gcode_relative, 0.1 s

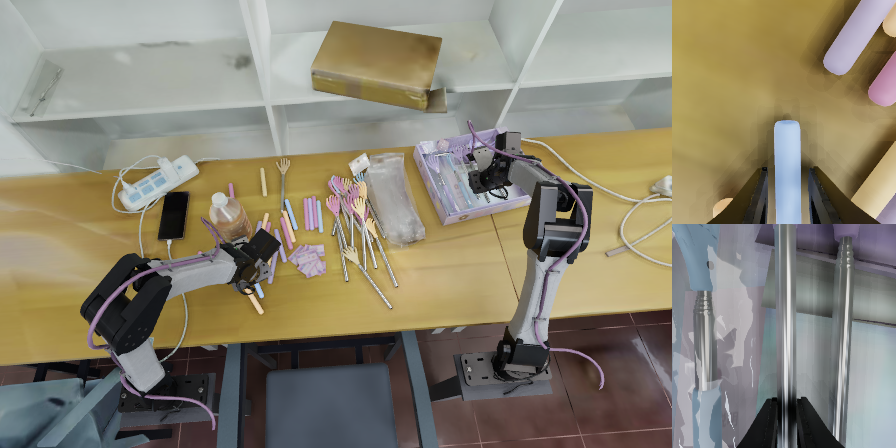R 525 -461 28, 42 10 -90, 21 -98 -1, 9. L 291 213 14, 31 13 -94, 38 -92 0, 20. Camera -85 -15 974, 47 -1 -88, -7 -100 -2

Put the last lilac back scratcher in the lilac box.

T1 G91 G1 X0.2 Y0.0 Z7.8 A0.1 B-0.5 C0.1 S23.4
T2 G91 G1 X0.6 Y-0.1 Z-0.2 A-0.1 B0.2 C0.0 S0.0
